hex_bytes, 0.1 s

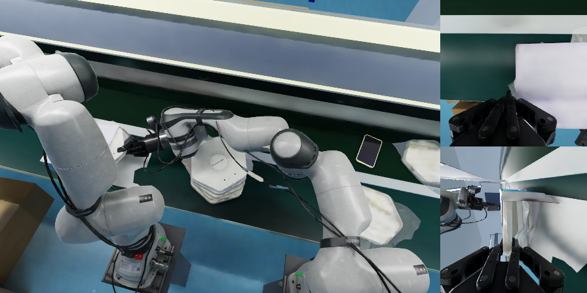R -394 895 511, -96 23 -15, 23 97 -1, 22. L -698 893 569, -6 98 -18, 98 2 -22, 0. Camera 1003, 0 86 51, 100 0 0

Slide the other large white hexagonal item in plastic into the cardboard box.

7FC807806800800800F45800800800800800800FFF
